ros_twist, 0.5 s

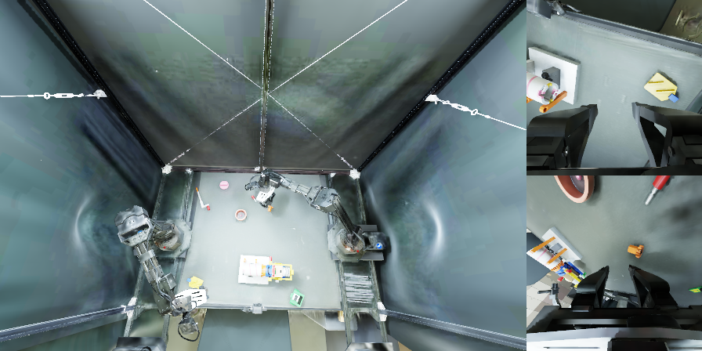R 176 -43 95, -50 -10 -86, 78 -48 -40, 37. L -240 247 180, 15 -26 -95, -21 94 -29, 38. Camera -196 16 1252, 43 -2 -90, 1 -100 3

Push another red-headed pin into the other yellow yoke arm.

right_twist: {linear: {x: 0.028, y: 0.028, z: -0.009}, angular: {x: -0.05, y: -0.18, z: -0.13}}
right_gripper: {position: 0.038}
left_twist: {linear: {x: 0.002, y: 0.057, z: -0.028}, angular: {x: -0.03, y: -0.18, z: -0.69}}
left_gripper: {position: 0.039}
